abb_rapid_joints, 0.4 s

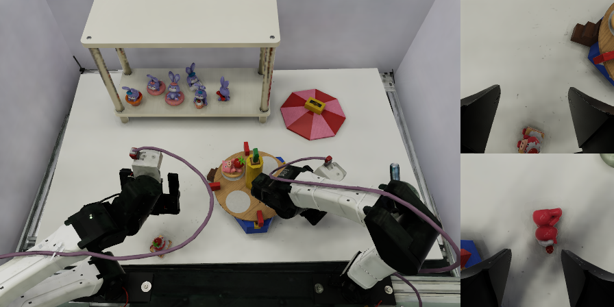R joints 50 89 52 -67 50 109, 218 -217 72, 50 -61 -61, -79 -62 -2, 60. L joints -50 41 35 -33 -32 -29, 204 181 145, 82 -15 -55, -14 -99 7, 82. Camera -178 -6 942, 53 1 -85, 1 -100 -1
T_ROB_R: MoveAbsJ [50.5,89.0,51.8,-66.9,50.5,108.9], vmax, fine, tool0;
T_ROB_R: g_MoveTo 59.5;
T_ROB_L: MoveAbsJ [-49.8,41.4,34.7,-33.3,-31.7,-28.9], vmax, fine, tool0;
T_ROB_L: g_MoveTo 82.0;

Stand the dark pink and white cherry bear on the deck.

T_ROB_R: MoveAbsJ [51.0,89.1,51.7,-70.4,52.7,111.0], vmax, fine, tool0;
T_ROB_R: g_MoveTo 59.9;
T_ROB_L: MoveAbsJ [-27.4,25.3,30.2,-53.8,-31.1,-30.4], vmax, fine, tool0;
T_ROB_L: g_MoveTo 83.2;
